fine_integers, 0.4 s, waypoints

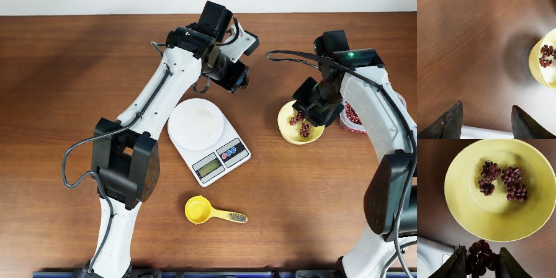R 380 -177 115, 5 17 -98, -67 -73 -16, 20. L 464 -27 139, 18 -49 -85, -66 -70 26, 42. Camera 29 35 908, 34 1 -94, 0 -100 -1
38018,-17656,11550,-27642,10658,157,2026,46378,-2710,13921,25210,-9058,4844,4171

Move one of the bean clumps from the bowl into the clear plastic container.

41731,-32336,12052,-28107,9890,408,1868,46364,-2704,13941,25197,-9063,4849,4212
